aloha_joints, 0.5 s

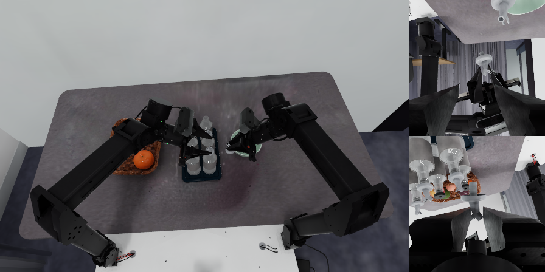R joints 13 81 76 -64 -47 -50, 261 -121 253, 2 79 -61, -95 20 23, 16. L joints -35 94 85 -34 52 41, 256 -48 282, -13 -90 -42, 99 -16 4, 50. Camera -93 -15 920, 51 -3 -86, -9 -100 -1
[-0.606, 1.648, 1.477, -0.595, 0.915, 0.717, 0.57, 0.223, 1.415, 1.327, -1.122, -0.827, -0.865, 0.19]

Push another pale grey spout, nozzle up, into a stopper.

[-0.606, 1.648, 1.477, -0.595, 0.915, 0.717, 0.57, 0.242, 1.397, 1.336, -1.114, -0.928, -1.053, 0.00]
